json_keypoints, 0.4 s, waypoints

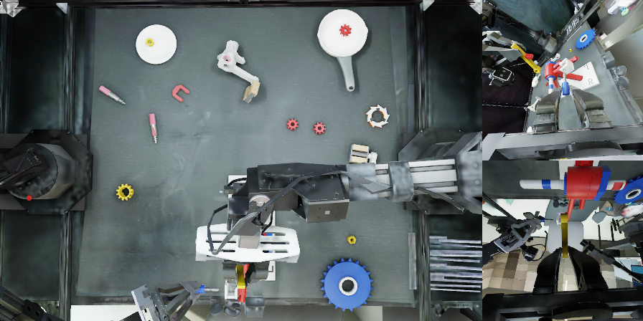R -188 4 265, -70 11 -70, -6 -99 -10, 12. L -231 91 168, 33 -87 -36, -72 1 -70, 15. Camera -21 -3 832, 6 1 -100, 0 -100 -1
{"right": {"points": [-104.1, -9.5, 349.0, -187.5, 19.5, 266.3, -189.3, -11.8, 263.1]}, "left": {"points": [-270.7, 195.3, 211.3, -243.2, 91.2, 155.7, -218.2, 90.6, 179.8]}}

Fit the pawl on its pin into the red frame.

{"right": {"points": [-159.3, 22.7, 321.3, -255.7, 32.7, 249.8, -256.1, 12.7, 250.2]}, "left": {"points": [-271.7, 192.8, 205.2, -239.1, 88.7, 154.3, -224.8, 88.3, 168.3]}}
